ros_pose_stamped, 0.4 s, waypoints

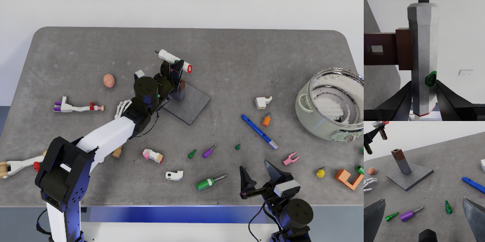R 227 -226 140, 91 37 -18, 30 -89 -34, 88. L 518 -5 233, 84 -54 -9, 7 -5 100, 26. Camera -1 4 928, 43 -2 -90, 0 -100 2
right_pose: {position: {x: 0.2274, y: -0.2259, z: 0.1403}, orientation: {x: -0.769, y: -0.013, z: -0.596, w: 0.231}}
right_gripper: {position: 0.0882}
left_pose: {position: {x: 0.5183, y: -0.0049, z: 0.2326}, orientation: {x: 0.647, y: 0.353, z: 0.324, w: 0.593}}
left_gripper: {position: 0.0258}

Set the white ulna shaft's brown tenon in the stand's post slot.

left_pose: {position: {x: 0.5091, y: -0.0231, z: 0.1981}, orientation: {x: 0.625, y: 0.325, z: 0.326, w: 0.630}}
left_gripper: {position: 0.0000}
